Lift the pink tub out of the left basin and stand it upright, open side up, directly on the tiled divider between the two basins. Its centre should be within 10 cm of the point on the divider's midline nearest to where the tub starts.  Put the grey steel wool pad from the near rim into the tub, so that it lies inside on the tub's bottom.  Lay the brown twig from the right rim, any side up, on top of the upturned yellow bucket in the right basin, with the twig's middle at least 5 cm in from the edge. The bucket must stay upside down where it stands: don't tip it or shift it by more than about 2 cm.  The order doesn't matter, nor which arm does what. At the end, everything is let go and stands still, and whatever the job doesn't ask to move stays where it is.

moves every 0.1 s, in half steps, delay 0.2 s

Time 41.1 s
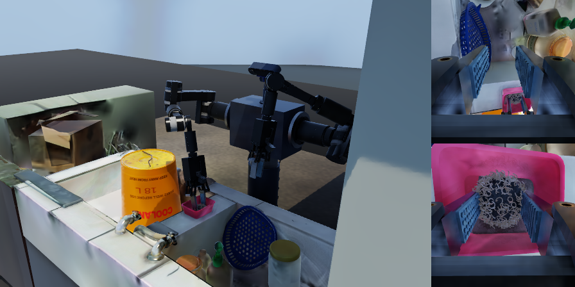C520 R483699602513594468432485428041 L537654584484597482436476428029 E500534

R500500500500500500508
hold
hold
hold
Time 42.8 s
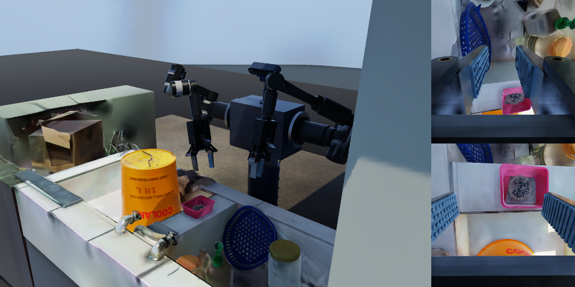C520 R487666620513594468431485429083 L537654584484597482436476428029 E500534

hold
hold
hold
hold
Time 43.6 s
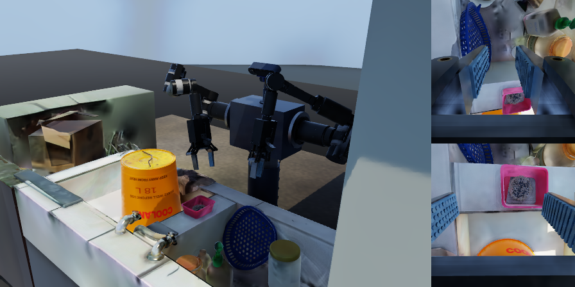C520 R488665621513594468432485429083 L537654584484597482436476428029 E500534

hold
hold
hold
hold
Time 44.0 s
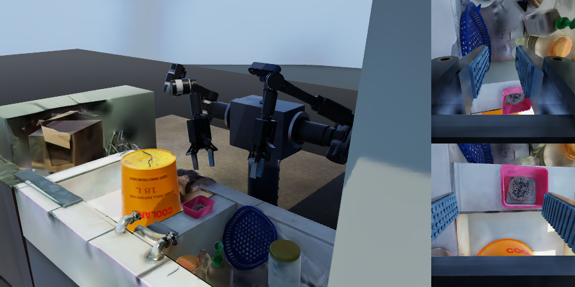C520 R488665621513594468432485429083 L537654584484597482436476428029 E500534

done
